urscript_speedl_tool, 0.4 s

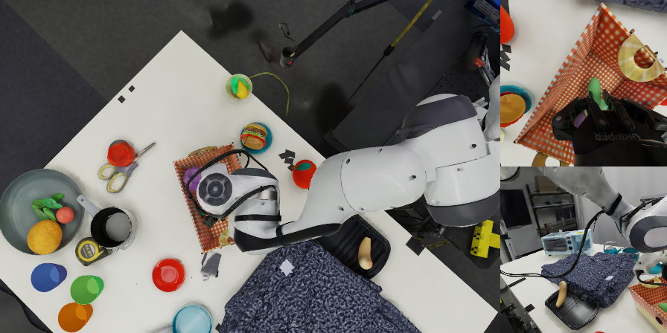R -76 1156 40, -3 100 -7, -56 -7 -83, 30. Camera 1215, 0 99 14, 100 0 0

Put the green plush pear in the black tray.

speedl(in_tool([0.102, -0.033, -0.153, 0.01, 0.01, -0.50]), a=5)
rq_move(255)
